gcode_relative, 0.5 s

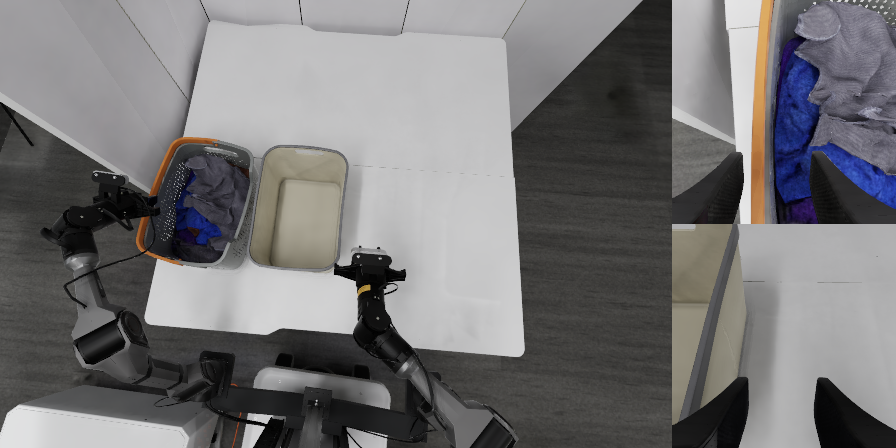R 351 -104 271, 77 1 -64, 0 -100 -1, 37. L 454 507 231, 56 -8 -82, -12 -99 2, 38. Camera 210 -37 1071, 25 2 -97, 8 -100 0

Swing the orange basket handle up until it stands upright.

T1 G91 G1 X-4.4 Y-2.7 Z0.3 A-0.2 B-0.3 C0.2 S38.3
T2 G91 G1 X-0.5 Y8.8 Z-0.2 A0.1 B0.1 C-0.1 S37.6
